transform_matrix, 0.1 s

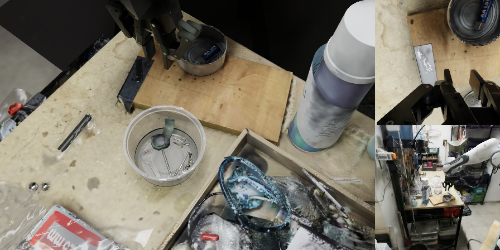R 634 -74 90, 2 4 -100, 50 87 4, 31. Camera 985 -31 552, -45 0 -89, 0 100 0
matrix: -0.867 0.498 0.019 0.634 0.499 0.866 0.037 -0.074 0.002 0.042 -0.999 0.090; gripper: 0.031

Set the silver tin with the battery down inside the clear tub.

matrix: -0.862 0.507 0.009 0.605 0.507 0.862 0.008 -0.045 -0.003 0.011 -1.000 0.095; gripper: 0.030
